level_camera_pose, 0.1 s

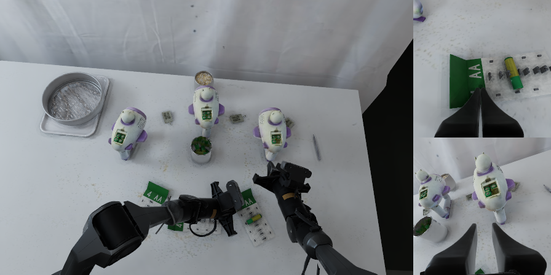R 215 858 351, -10 49 87, 95 31 -6, 23. L 118 990 268, 66 72 21, 31 -1 -95, 0. Camera 1003, 2 89 46, 100 -2 0
R554715338490549587595531494023 L529747317566572521531499405000

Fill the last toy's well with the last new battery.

R552720329488568572585544472022 L529749317564574521531500405000
